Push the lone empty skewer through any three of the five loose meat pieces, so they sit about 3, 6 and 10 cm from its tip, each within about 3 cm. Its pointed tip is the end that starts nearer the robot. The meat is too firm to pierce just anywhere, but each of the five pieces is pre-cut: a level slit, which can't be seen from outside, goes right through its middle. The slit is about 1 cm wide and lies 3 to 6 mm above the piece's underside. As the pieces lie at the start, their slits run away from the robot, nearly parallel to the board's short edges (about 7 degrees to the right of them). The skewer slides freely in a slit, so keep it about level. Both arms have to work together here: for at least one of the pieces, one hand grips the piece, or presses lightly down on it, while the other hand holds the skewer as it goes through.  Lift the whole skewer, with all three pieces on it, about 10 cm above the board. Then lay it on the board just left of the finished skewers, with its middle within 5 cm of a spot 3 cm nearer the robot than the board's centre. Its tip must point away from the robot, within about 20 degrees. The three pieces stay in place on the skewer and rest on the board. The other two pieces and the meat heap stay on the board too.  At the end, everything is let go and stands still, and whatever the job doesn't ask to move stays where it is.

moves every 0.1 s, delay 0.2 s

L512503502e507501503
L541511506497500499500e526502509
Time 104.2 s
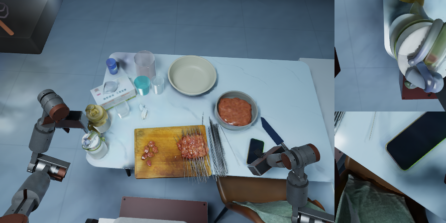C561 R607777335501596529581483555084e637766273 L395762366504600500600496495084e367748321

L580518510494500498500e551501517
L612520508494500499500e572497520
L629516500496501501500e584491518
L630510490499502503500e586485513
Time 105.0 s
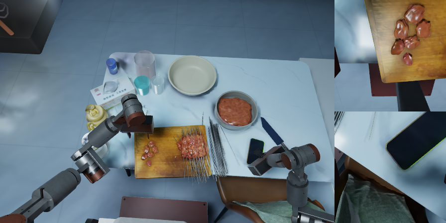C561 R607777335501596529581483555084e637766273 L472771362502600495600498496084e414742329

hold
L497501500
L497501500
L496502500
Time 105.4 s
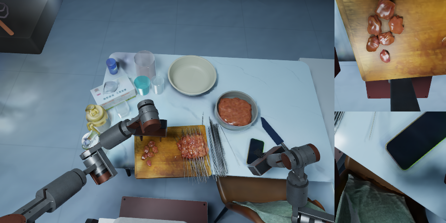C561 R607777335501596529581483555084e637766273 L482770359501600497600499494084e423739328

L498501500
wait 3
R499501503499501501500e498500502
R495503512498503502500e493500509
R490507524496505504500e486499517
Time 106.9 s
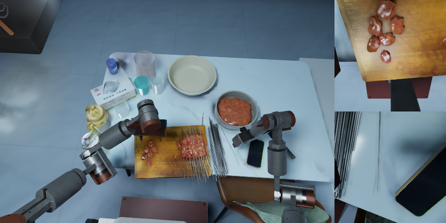C561 R595788364496599509592500539084e620761295 L482770359501600497600499494084e423739328

R487509516495503497500e482489516
R492505509497502498500e489493510
R497501503e496498503
hold
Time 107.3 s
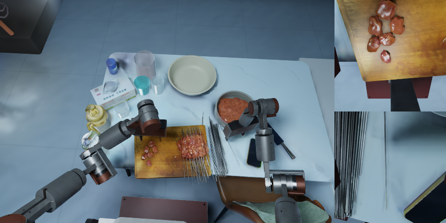C561 R588793372500600500594500533084e611756305 L482770359501600497600499494084e423739328

hold
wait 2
R499506500500500500475
R498512499500500500475
R498514499500500500490
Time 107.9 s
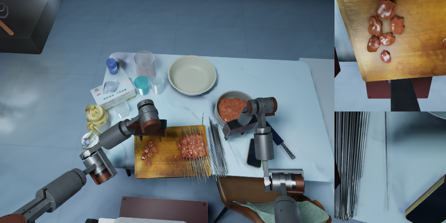C561 R588793373500600500594500533077e610755305 L482770359501600497600499494084e423739328

R499512499
R499512499500500500460
R498513499500500500460
R498514498500500500478
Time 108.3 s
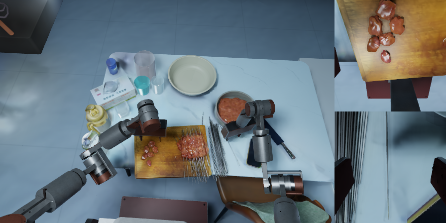C561 R587798373500600500595500533052e610757304 L482770359501600497600499494084e423739328

R499514498500500500494
R499513499
R499511499
R499507499
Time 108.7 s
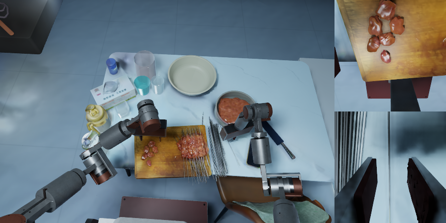C561 R587804373500600500595500533023e609759302 L482770359501600497600499494084e423739328

R499507500500501500492
R500508500500501500492
R500508499
R500507500
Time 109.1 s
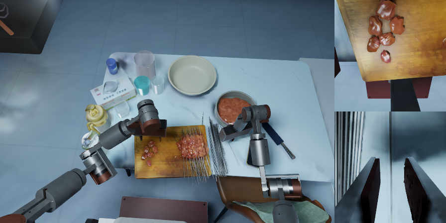C561 R586807373500600500595500532017e609761300 L482770359501600497600499494084e423739328

R500506500
R500506500
R500506500
R500505499
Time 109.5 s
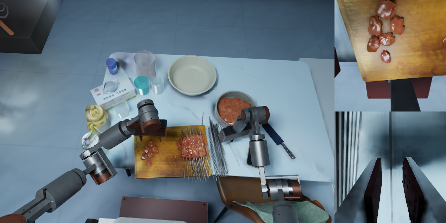C561 R586810373500600500595500532016e609762299 L482770359501600497600499494084e423739328

R500504499
R500504500
R500503500
R500503500
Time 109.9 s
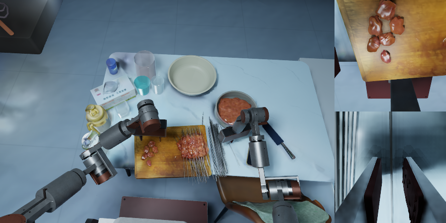C561 R586812372500600500595500531016e609762299 L482770359501600497600499494084e423739328

R500503500
R500503500
R500502500
R500502500
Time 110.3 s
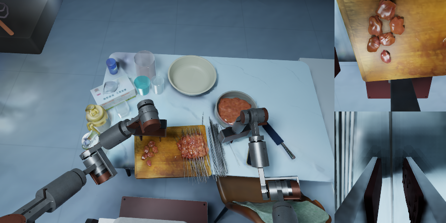C561 R586814372500600500595500531016e608762298 L482770359501600497600499494084e423739328

R500503500
R500503500
R500502500
R500502500
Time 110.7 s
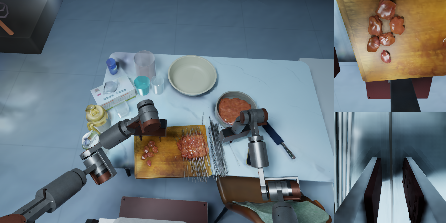C561 R586815373500600500595500531016e608763298 L482770359501600497600499494084e423739328

R500503500
R500503500
R499503500
R499503500
R500503501
R500503501
R500503500
R500503500
R500503501
R500503501
R500503500
R500503500
R499503501
R499503501
R500503500
R500503500
R500500501
R500497501
R500498500500500500495
R500500499500500500495
R500500500500500500495
R500500500500500500495
R500500500500500500495
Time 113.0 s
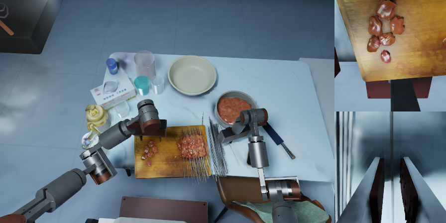C561 R586815372500600500595500531010e608763298 L482770359501600497600499494084e423739328

R500500500500499500495
hold
hold
hold
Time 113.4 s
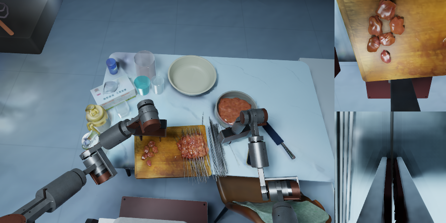C561 R586815372500600500595500532001e608763298 L482770359501600497600499494084e423739328

hold
R500500500500500500509
hold
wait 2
R495492498500498500500e499499502
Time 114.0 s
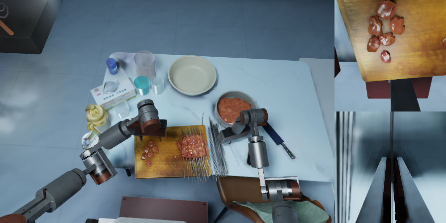C561 R586815372500600500595500532002e608763298 L482770359501600497600499494084e423739328

R483470491500494501500e497496505
R472447480500488502500e495493509
R469436470500484501500e494491511
R475439465500483500500e493491511
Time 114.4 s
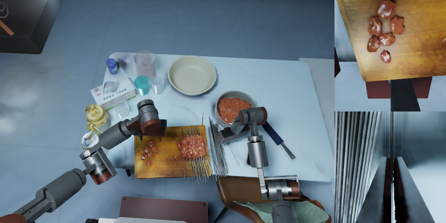C561 R581806369499600499592501538002e608762299 L482770359501600497600499494084e423739328

R484450465500485499500e494492509
R491468476501491498500e497495506
R497489492501497499500e499498503
R499498499
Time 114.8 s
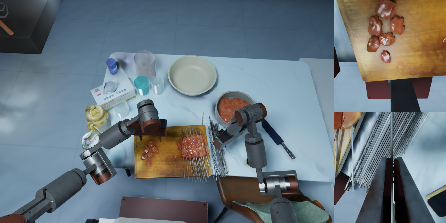C561 R572783356500600499581501558002e605759303 L482770359501600497600499494084e423739328

hold
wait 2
R498499500500498500500e499500501
R494499498500494500500e497500501
R487500495500489500500e495500501
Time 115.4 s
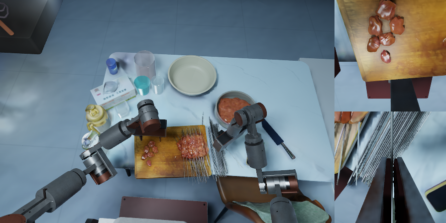C561 R571782354500600500580500560002e605758304 L482770359501600497600499494084e423739328

R480500492500483500500e493501500
R474499489501478501500e490501501
R470499486501474501500e488501500
R467499482501470501500e486501501
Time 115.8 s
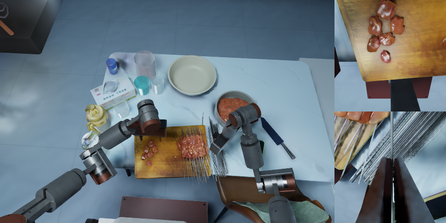C561 R564781352500600500566500575002e602758305 L482770359501600497600499494084e423739328

R464500480501467500500e485501501
R462500477501464500500e483500501
R461499473501461500500e481500501
R462499470501459500500e481500500
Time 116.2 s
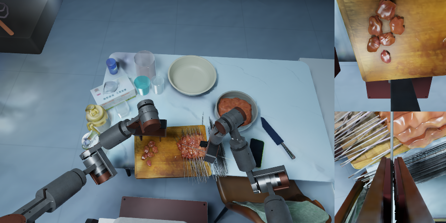C561 R550781345499600501524499597002e596759305 L482770359501600497600499494084e423739328

R462499467501458500500e481500500
R464499465501458500500e481499500
R466499464501457500500e481499499
R469500463500457500500e481499499
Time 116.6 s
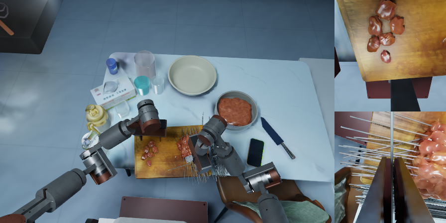C561 R533781332498600501462498592002e589759305 L482770359501600497600499494084e423739328

R473500463500459499500e482499499
R477500463501461499500e483499498
R480501464501463499500e484499498
R484501467500466499500e486499498
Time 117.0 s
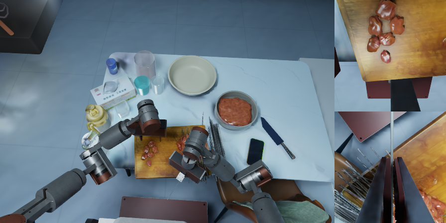C561 R520781317498600500414498550002e581758305 L482770359501600497600499494084e423739328

R487501470500468499500e487499498
R490501473500472499500e489499498
R492501477500477499500e490499499
R494500482500481500500e492499499
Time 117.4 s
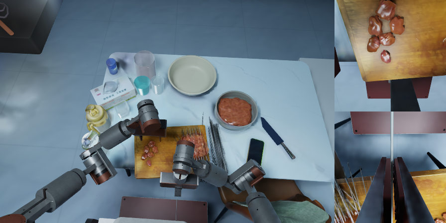C561 R513781304500600500400500501002e575758305 L482770359501600497600499494084e423739328

R496500487500486500500e495499499
R498500492500492499500e497499500
R500500497e498500500
hold
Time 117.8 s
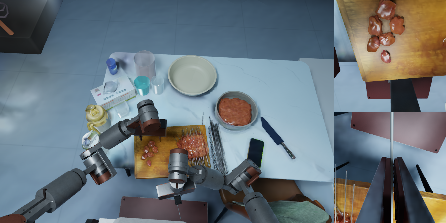C561 R510782297500600500403500476002e572757305 L482770359501600497600499494084e423739328

hold
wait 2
R498515500500501501500e506511490
R497550498e518534468
R501574494e525546450
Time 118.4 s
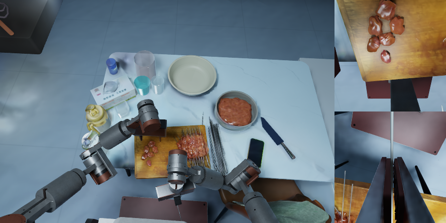C561 R509782297500600500403500474002e572759303 L482770359501600497600499494084e423739328

R506562493e522536456
R505529494e510516478
R502505497
hold
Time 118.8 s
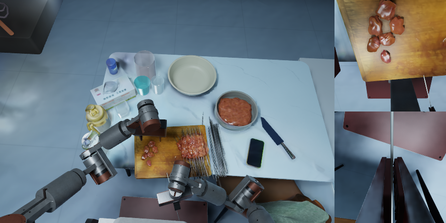C561 R510806294500600500403500474002e578772288 L482770359501600497600499494084e423739328

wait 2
R499500502e498499501
R498500506e498498502
R498500507e498498503
R499500503e498499502
hold
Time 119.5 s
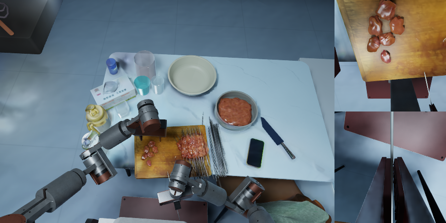C561 R511807296501600500403500474002e579772287 L482770359501600497600499494084e423739328

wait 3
L498519490493501501500e496506497
L493559466479502501500e486519491
L488582446469501500500e479529486
L488565451474499500500e482524487
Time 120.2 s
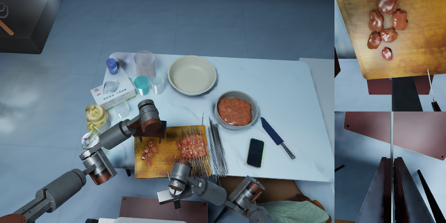C561 R510807296500600500403500475002e579772288 L481777355500599488600500494084e421741327

L494526478489499500500e493510494
L498505496
hold
hold
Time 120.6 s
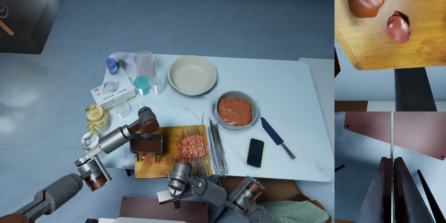C561 R510807296500600500403500475002e579772288 L476798341498592461600500494084e415749324

hold
L500502500500501500495
L501504500500501500495
L501506500500500500491
L501508499500500500491e495498503
L502511498500500500491e495498503
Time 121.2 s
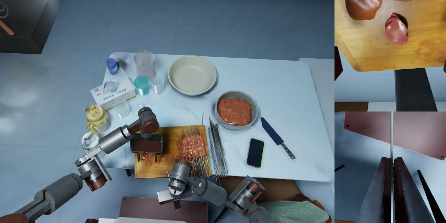C561 R510807296500600500403500475002e579772288 L476799341498592461600499494078e415749324

L501512499500500501491
L500507499500500500491
L501507499500500500491
L501509499500500500491
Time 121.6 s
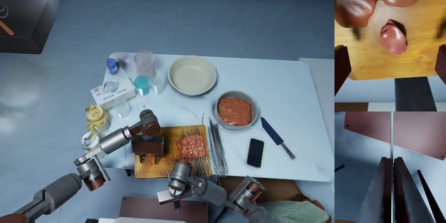C561 R510807296500600500403500475002e579772288 L477803340498592461600500494065e414749324

L501508499500500500491
L501506499500500500491
L501505499500500500491
L500503499500500500491
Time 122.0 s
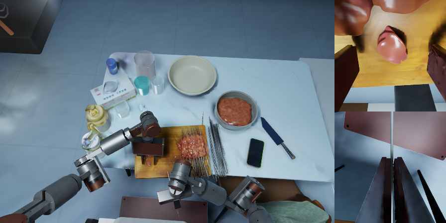C561 R510807296500600500403500475002e579772288 L477806340498592461600499494052e414750323

L500501499500500500491
L500500500500500500491
L500500500500500500491
L500500500500500500491
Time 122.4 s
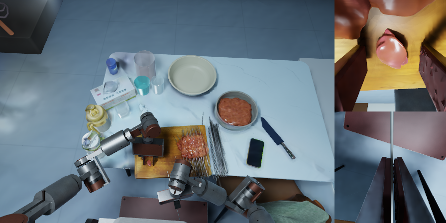C561 R510807296500600500403500475002e579772288 L477807340498592461600500494038e414750323

L500500500500500500491
L500500500500500500491
L500500500500500500491
L500500500500500500491
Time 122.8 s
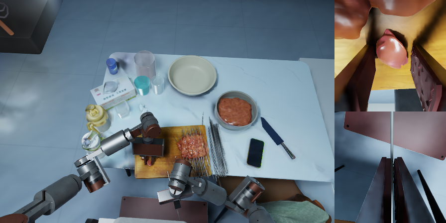C561 R510807296500600500403500475002e579772288 L477807340498592461600500494025e414750323

L500500500500500500491
L500500500500500500491
L500500500500500500495
L500500500500500500495
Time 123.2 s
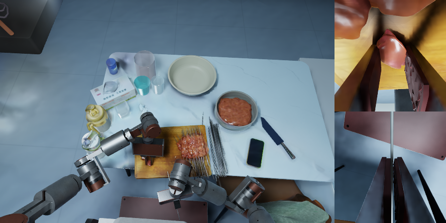C561 R510807296500600500403500475002e579772288 L477807340498592461600500494018e414750323

L500496500500500500495
L500492500500500500506
L500490500500499500500
L500488500500497500500
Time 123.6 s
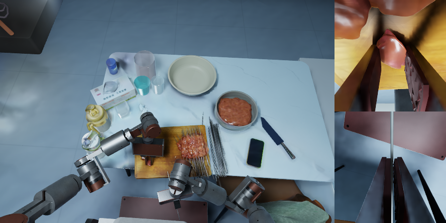C561 R510807296500600500403500475002e579772288 L477807340498592461600500494018e414750323

L500487500500497500500
L500487500500497500500
L500493500
Le497497503
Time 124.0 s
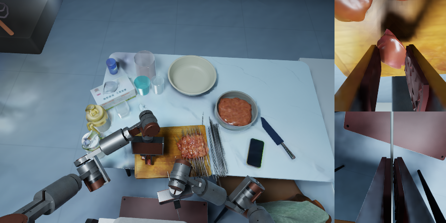C561 R510807296500600500403500475002e579772288 L478802340499592461600500497018e414749324

Le497497503
hold
hold
hold
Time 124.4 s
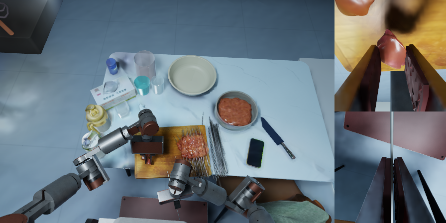C561 R510807296500600500403500475002e579772288 L477800340500592461600500498018e414749324

L514503498500495500500e508500498
L545509495500484500500e525502492
L567512491500477499500e538502488
L555508490500482499500e530501489
L525503494500493500500e514500495
